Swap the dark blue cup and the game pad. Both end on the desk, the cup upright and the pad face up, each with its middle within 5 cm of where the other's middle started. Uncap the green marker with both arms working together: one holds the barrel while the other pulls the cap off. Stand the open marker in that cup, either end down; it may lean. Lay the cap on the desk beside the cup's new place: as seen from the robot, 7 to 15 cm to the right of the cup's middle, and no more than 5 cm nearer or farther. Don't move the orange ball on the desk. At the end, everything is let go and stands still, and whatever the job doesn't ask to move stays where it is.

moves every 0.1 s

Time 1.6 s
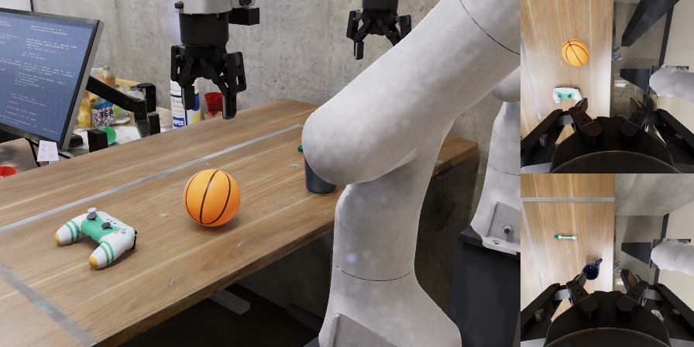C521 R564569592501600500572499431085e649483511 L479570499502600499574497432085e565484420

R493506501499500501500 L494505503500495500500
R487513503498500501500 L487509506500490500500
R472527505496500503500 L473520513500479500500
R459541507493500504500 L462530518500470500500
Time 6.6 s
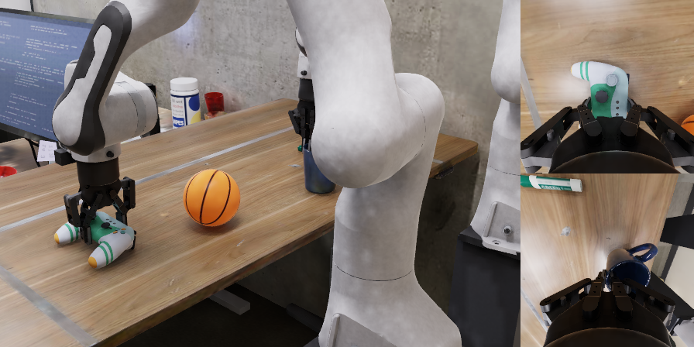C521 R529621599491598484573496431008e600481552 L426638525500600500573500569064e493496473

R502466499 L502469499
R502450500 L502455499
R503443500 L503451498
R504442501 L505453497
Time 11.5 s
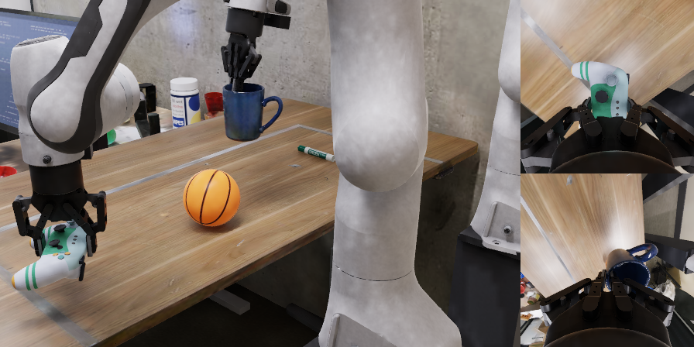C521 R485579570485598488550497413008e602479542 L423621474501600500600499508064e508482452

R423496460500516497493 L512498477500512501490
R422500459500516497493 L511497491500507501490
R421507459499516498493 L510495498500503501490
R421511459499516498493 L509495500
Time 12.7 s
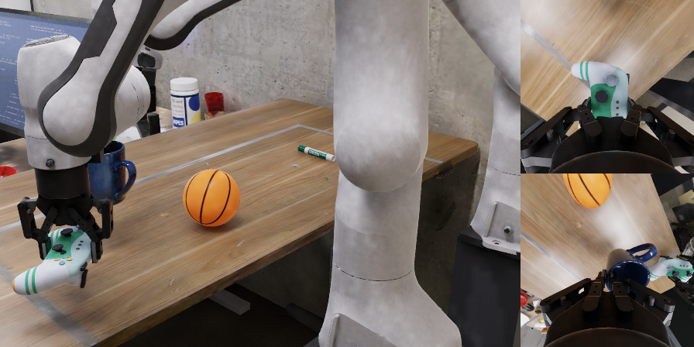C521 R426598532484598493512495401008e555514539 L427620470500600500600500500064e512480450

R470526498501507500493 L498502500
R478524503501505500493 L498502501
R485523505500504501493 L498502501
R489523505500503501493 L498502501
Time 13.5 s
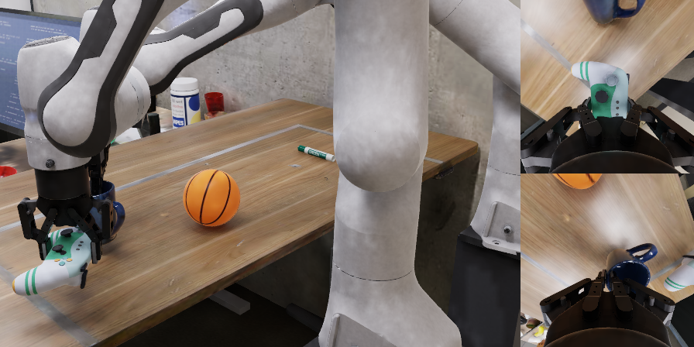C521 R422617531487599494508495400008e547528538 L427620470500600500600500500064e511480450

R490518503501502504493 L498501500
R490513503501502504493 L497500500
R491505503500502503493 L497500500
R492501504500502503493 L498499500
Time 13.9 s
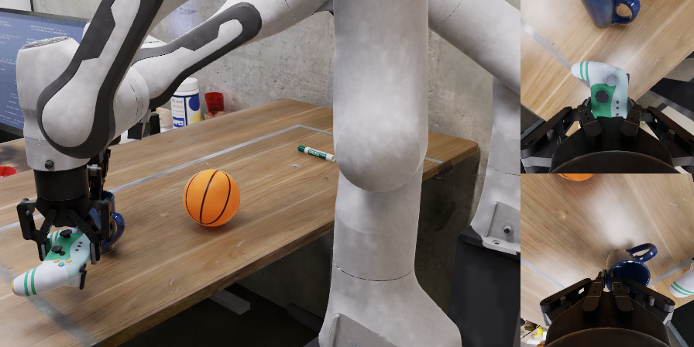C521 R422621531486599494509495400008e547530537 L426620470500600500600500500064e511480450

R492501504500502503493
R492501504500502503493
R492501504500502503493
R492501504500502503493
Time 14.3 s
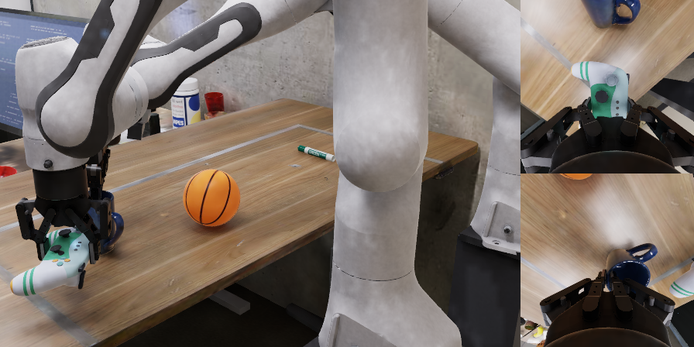C521 R421621531485599494508495400008e547530538 L426620470500600500600500500064e511481450

R493501504500502502493
R495501503
R497501502
R498501502
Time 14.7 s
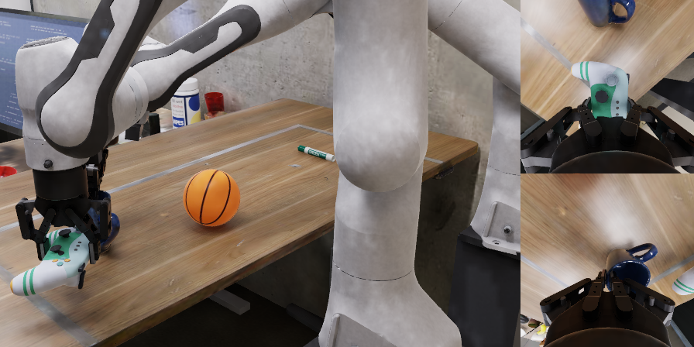C521 R420621531484598495507496400008e546531538 L426620470500600500600500500064e511481450

hold
hold
hold
hold
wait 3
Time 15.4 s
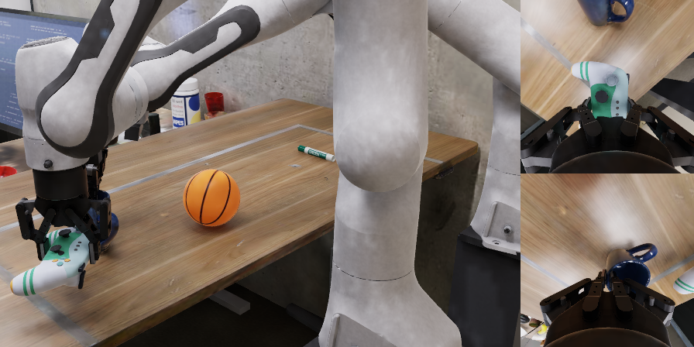C521 R419621532483598495507496400008e546531538 L426620470500600500600500500064e511481450

hold
hold
hold
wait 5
R501501499500500500537
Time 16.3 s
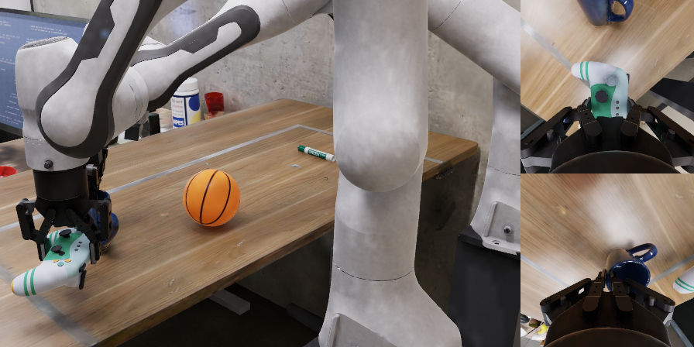C521 R419621532483598494507496400010e546531538 L426620470500600500600500500064e511481450

R501501499500500500537
R501501499500500500533
R500499500500500500524
R500485500500500500515
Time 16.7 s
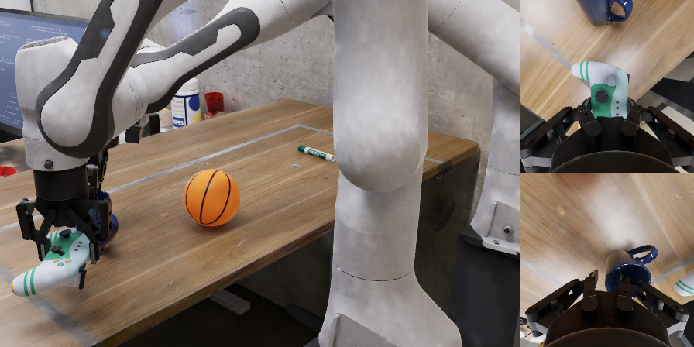C521 R420622531484598494507495400042e546532538 L426620470500600500600500500064e511480450

R499473501500500501506
R504457505500501500514 L507496508500502500490
R510444509501502499514 L515492516500503500490
R528451528501504498510 L531483533500506500490
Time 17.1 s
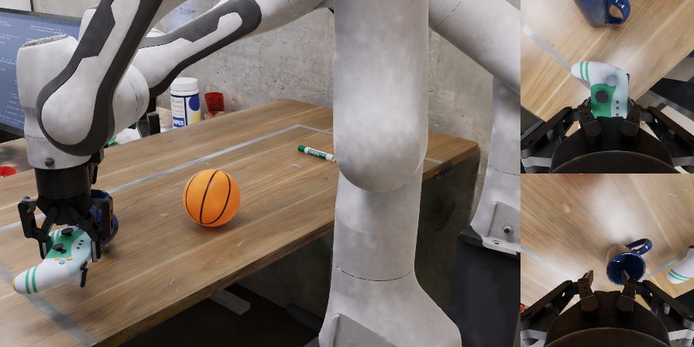C521 R418613533481598495506496400058e548528539 L427620472501600500600499499064e513480450

R545462546500507496500 L545476547500508500490
R562478561500510495500 L558470557500510501490
R571488569500511495500 L565467560501511501490
R575491569500512496500 L567466559501511502490
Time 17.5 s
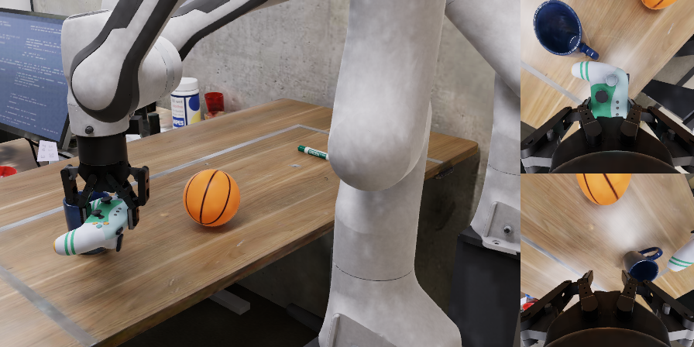C521 R426606548483598497500497400059e553517544 L439613486501600499599498490064e522477451

R576491566499512497500 L567467558501510501490
R576490563499511498500 L567470557501509501490
R576488562499510499500 L566474558502509501490
R575488562499510499500 L566480559502510501490
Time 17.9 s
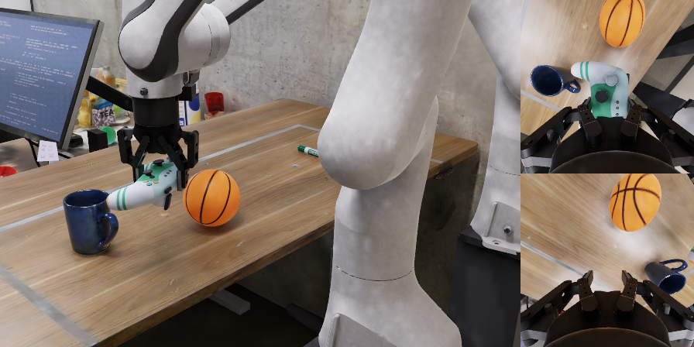C521 R445605571486599500486498401059e564503550 L460603507500600499597499477064e538476448

R574488561499510499500 L566485559502510500490
R573489561499510499500 L566492560501510500490
R571489561499510499500 L565496560501510500490
R570490560498510500500 L564499562501510499490
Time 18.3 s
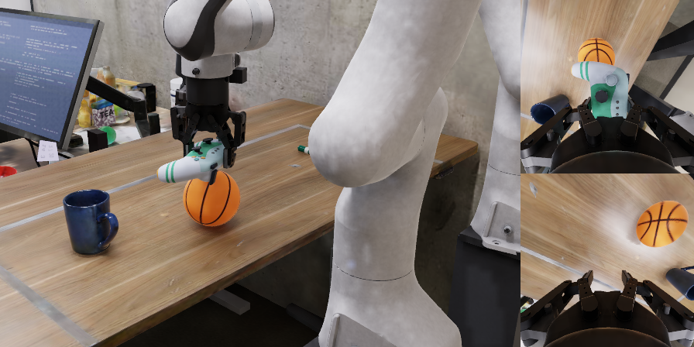C521 R463603592488599502475499403059e574496554 L479600525499600498594501465064e544476448

R569490560498510500500 L562500564502510498490
R568491560498510500500 L561503567502510498490
R567491559498510500500 L561507569501510497490
R565491558498510501500 L561514571501510497490
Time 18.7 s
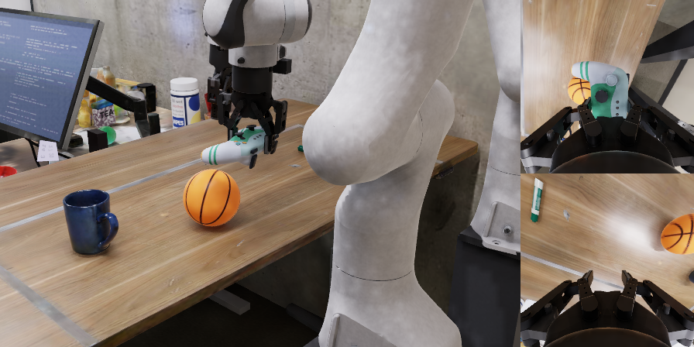C521 R480602613490599503465500406059e581491557 L498599542498600499589502454064e544476451

R565492558498510501500 L560520571501510497490
R564492557498510501500 L558527572501511497490
R563492557498510501500 L557532573501511497490
R562492557498510501500 L557536575502510497490
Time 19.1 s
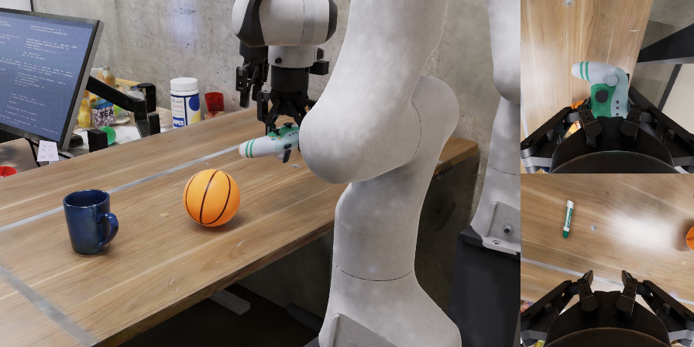C521 R497601634491599505455500411059e586490561 L516604560497600498583502444064e536478463

R562493556498510500500 L558539576502510496490
R562493556497510500500 L559540576502510496490
R561493555497510500500 L560541575502510495490
R556493551496509500500 L552541566502508495490
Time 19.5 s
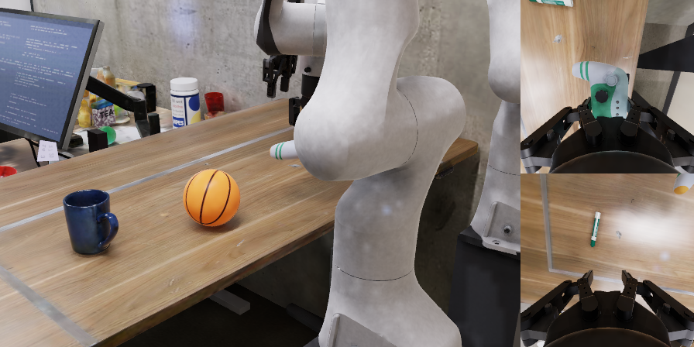C521 R513600651492599507447502415059e590490565 L530611576497600499577502436064e527484477

R550493549496508500500 L543542555501506496490
R542495543496507500500 L528542540501504497490
R536497540496507500500 L518542529501502498490
R531499536496506500500 L511541520
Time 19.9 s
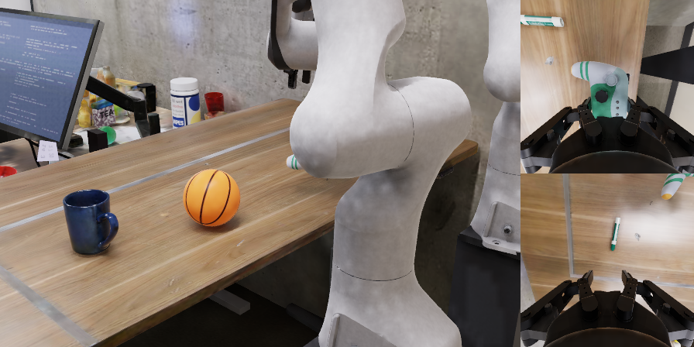C521 R527598666494600507440502420059e592490570 L540621587498600498573500432064e523493491

R529500534496505500500 L508541515
R526500531496505500500 L508539512502501498490
R525499530496505500500 L508537510502501498490
R524498528496504500500 L509531510502501498490
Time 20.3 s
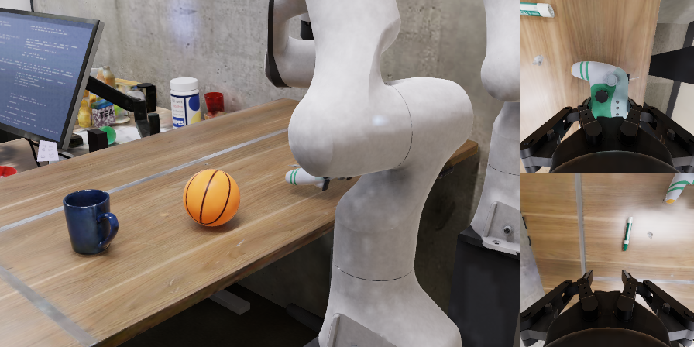C521 R536598676495600507435502424059e592493574 L540631588498600497573500432064e521498497

R524498528497504501500 L510526510503500498490
R524500524497504501500 L510518510503500498490
R524502520497504502500 L510512510503500498490
R523506514498504502500 L509508509503501498521
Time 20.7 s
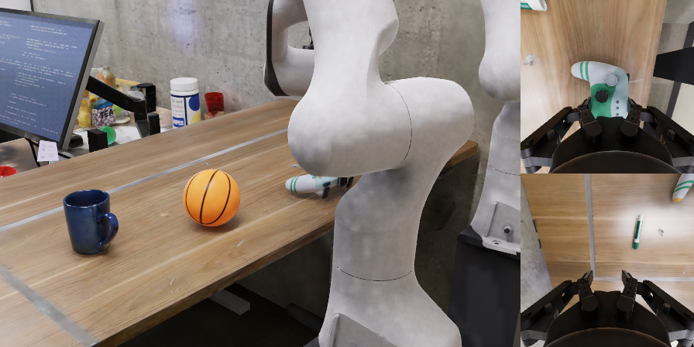C521 R543599685496600507431502427059e593495578 L540636588499600497573499432064e521501500

R523508509498504502500 L509507509503501498521
R521509504499504503500 L509507508503501498521
R520511502500504504500 L509508507503501498515
R515514490501503505500 L509509504502501499506
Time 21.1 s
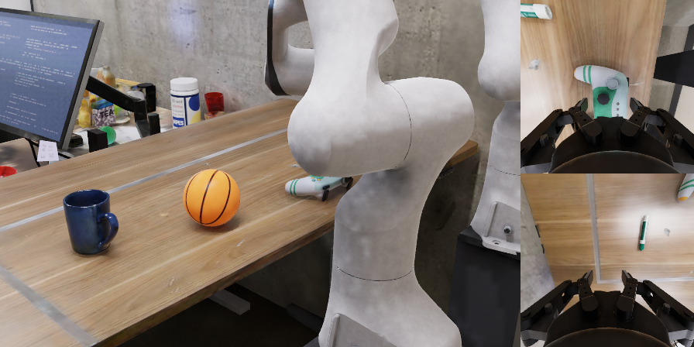C521 R548602687495600507429502430059e593496580 L541636590500600500573500432085e521501500

R511517479502502505500 L506509501
R507519467503501505500 L503495500
R505517458503500506500 L500480500
R502516449503500507500 L495458500
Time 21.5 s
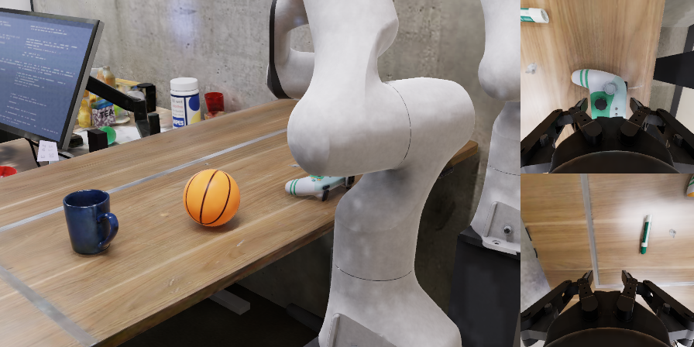C521 R548610682493599511428502431059e594495578 L542636591500600501573501431085e521501500

R503516443503500507500 L492439497
R504519435504500508500 L471433487
R505523430505501508500 L450435478497501500500
R506525426505501508500 L432443469497501500500
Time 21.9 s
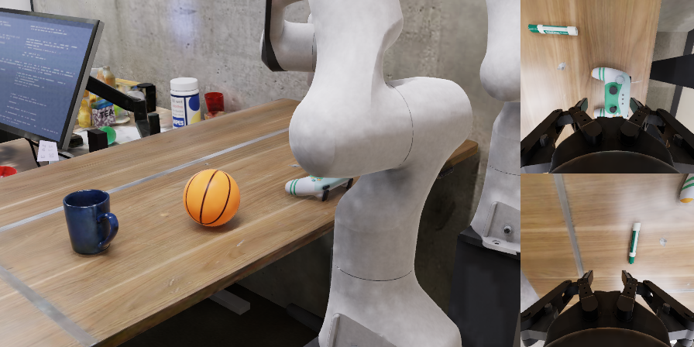C521 R545618668487598515428501431059e594491573 L534620593500600503574502433085e521494493

R508526425505501507500 L424453463496502499500
R509525427505501507500 L424459459496502499500
R510524431506501506500 L428460459496502499500
R512522448505501504500 L434461461497503499500
